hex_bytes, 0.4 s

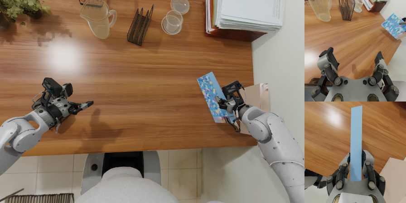R 449 737 96, -25 81 54, 90 -2 44, 32. L -172 722 91, 67 42 61, 75 -38 -55, 111. Camera 921, 16 98 9, 99 -16 0

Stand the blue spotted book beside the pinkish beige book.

64AA0F6E66DD7FB9A7FFF800800800800800800170
